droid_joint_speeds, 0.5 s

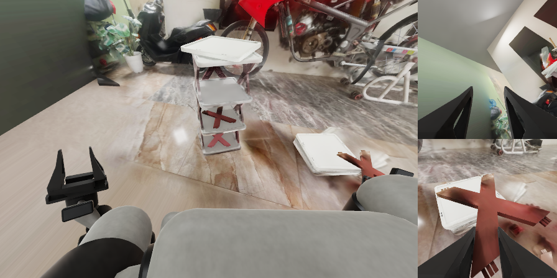R joints 23 2 61 -111 7 23 -33, 360 -599 197, 81 -47 -35, -50 -86 1, 32. L joints 51 5 47 -136 16 -63 -12, 255 361 488, 57 -4 82, 52 -75 -40, 46. Torso joints 11. Base. Camera 64 58 733, 70 2 -71, 2 -100 -1

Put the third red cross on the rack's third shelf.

[-0.07, -0.08, -0.37, -0.50, -0.13, 0.34, 0.12, 1.00, 0.00, 0.00, 0.00, 0.00, 0.00, 0.00, 0.00, 0.49, 0.000, 0.000, 0.000, 0.000]
